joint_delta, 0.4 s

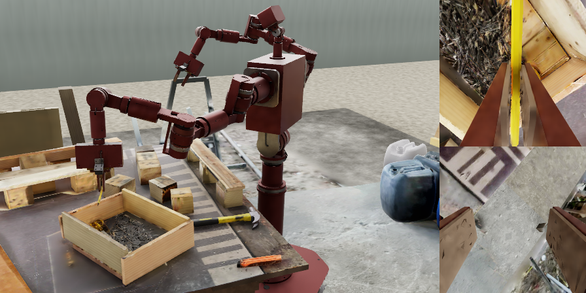R joints 18 83 -3 -53 108 68 -46, 570 -87 323, 32 42 -85, 94 -4 34, 46. L joints -16 4 0 -61 -74 105 -98, 234 901 200, -8 13 -99, 82 58 1, 5. Base. Camera -732 1912 830, 44 -83 -34, -88 -47 0

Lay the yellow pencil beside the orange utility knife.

R500500500500500500500499 L486426476452508538414495 B500500498
